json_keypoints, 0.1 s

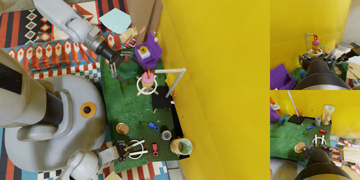R 407 -243 34, 57 11 -81, 19 -98 0, 24. L 480 39 243, 66 -69 -31, -72 -69 -1, 99. Camera 422 -247 848, 7 34 -94, 98 -19 0
{"right": {"points": [338.4, -255.8, 131.7, 403.0, -221.4, 34.1, 411.2, -264.3, 34.2]}, "left": {"points": [400.8, 121.4, 280.1, 436.9, -2.2, 242.8, 523.0, 80.2, 243.7]}}

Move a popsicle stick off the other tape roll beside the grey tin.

{"right": {"points": [340.4, -254.9, 127.0, 404.9, -220.1, 29.4, 413.3, -263.2, 29.5]}, "left": {"points": [400.7, 121.1, 279.9, 436.0, -3.3, 242.6, 523.9, 81.0, 243.6]}}
